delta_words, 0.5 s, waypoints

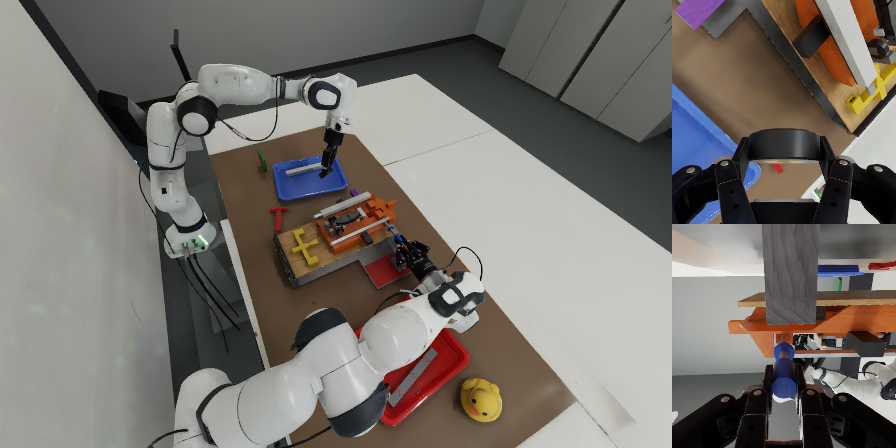R 229 815 556, -47 -1 88, -88 -1 -47, 21. L -40 742 834, -24 88 -42, -21 -46 -86, 62. Camera 951, 0 79 61, 100 0 0

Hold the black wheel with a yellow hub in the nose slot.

R right 0 tipaway 0 close 21 L right 126 up 11 near 91 cw 24 tipright 26 close 40
